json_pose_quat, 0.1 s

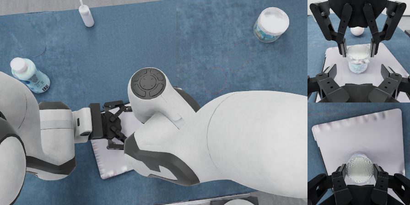R 325 -17 72, -1 0 -100, -100 -4 1, 52. L 322 27 58, 4 -91 -42, -100 -5 0, 85. Camera 142 -8 900, 28 -3 -96, -10 -99 0
{"right": {"position": [0.325, -0.017, 0.072], "rotation": [0.003, 0.723, -0.691, -0.001], "gripper": 0.052}, "left": {"position": [0.322, 0.027, 0.058], "rotation": [0.371, 0.610, -0.582, 0.390], "gripper": 0.085}}

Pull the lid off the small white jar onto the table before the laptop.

{"right": {"position": [0.326, -0.017, 0.069], "rotation": [0.002, 0.723, -0.691, -0.001], "gripper": 0.012}, "left": {"position": [0.324, 0.021, 0.052], "rotation": [0.370, 0.610, -0.582, 0.390]}}
